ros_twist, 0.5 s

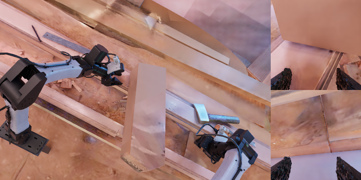R 303 -426 162, 18 11 -98, -23 -96 -15, 57. L 429 57 127, 34 -78 -52, -87 -47 15, 56. Camera -1 -4 932, 46 -4 -89, 41 -88 25

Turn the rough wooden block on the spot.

right_twist: {linear: {x: -0.070, y: 0.089, z: -0.005}, angular: {x: 0.24, y: -0.26, z: 0.61}}
right_gripper: {position: 0.058}
left_twist: {linear: {x: -0.015, y: -0.010, z: 0.002}, angular: {x: -0.07, y: -0.12, z: -0.15}}
left_gripper: {position: 0.056}
